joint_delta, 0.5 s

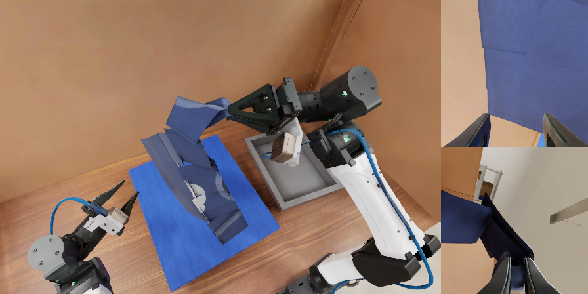R joints 9 84 111 4 -71 -82, 277 -50 631, 14 97 17, -37 -11 92, 11. L joints 15 75 53 34 71 28, 358 183 390, 56 -83 8, -61 -47 -64, 40. Camera 30 85 905, 55 -25 -80, -41 -91 0

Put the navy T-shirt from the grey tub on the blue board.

R500500500500500500489 L469648756134532786495
